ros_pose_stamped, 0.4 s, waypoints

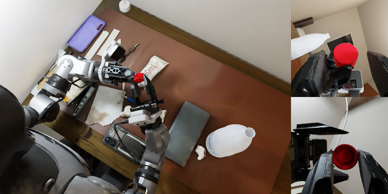R 286 -86 213, 62 64 45, 48 -76 43, 29. L 293 -75 212, 16 -92 36, -30 31 90, 53. Camera 88 -199 755, 29 14 -95, 45 -89 1
right_pose: {position: {x: 0.2861, y: -0.0865, z: 0.2129}, orientation: {x: -0.413, y: -0.319, z: -0.843, w: 0.128}}
right_gripper: {position: 0.0288}
left_pose: {position: {x: 0.2930, y: -0.0753, z: 0.2115}, orientation: {x: 0.564, y: -0.020, z: 0.170, w: 0.808}}
left_gripper: {position: 0.0529}

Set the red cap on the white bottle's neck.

right_pose: {position: {x: 0.2861, y: -0.0866, z: 0.2131}, orientation: {x: -0.413, y: -0.319, z: -0.843, w: 0.127}}
right_gripper: {position: 0.0000}
left_pose: {position: {x: 0.2937, y: -0.0823, z: 0.2134}, orientation: {x: 0.564, y: -0.020, z: 0.169, w: 0.808}}
left_gripper: {position: 0.0517}
